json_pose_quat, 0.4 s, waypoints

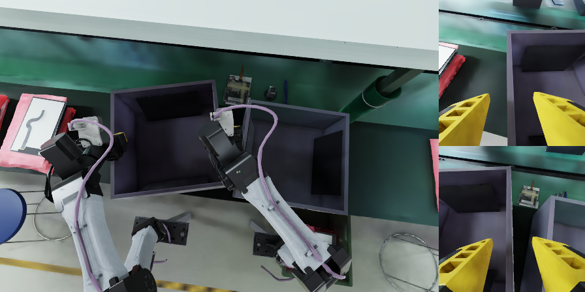R 354 38 222, 66 17 -73, 26 -97 1, 61. L 290 390 223, 70 17 -69, 24 -97 1, 65. Camera 154 19 857, 23 3 -97, 12 -99 -1
{"right": {"position": [0.354, 0.038, 0.222], "rotation": [0.042, -0.922, -0.123, -0.365], "gripper": 0.061}, "left": {"position": [0.290, 0.390, 0.223], "rotation": [0.045, -0.912, -0.112, -0.391], "gripper": 0.065}}

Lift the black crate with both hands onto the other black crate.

{"right": {"position": [0.358, 0.046, 0.191], "rotation": [0.039, -0.917, -0.117, -0.379], "gripper": 0.060}, "left": {"position": [0.288, 0.392, 0.198], "rotation": [0.043, -0.905, -0.110, -0.409], "gripper": 0.064}}
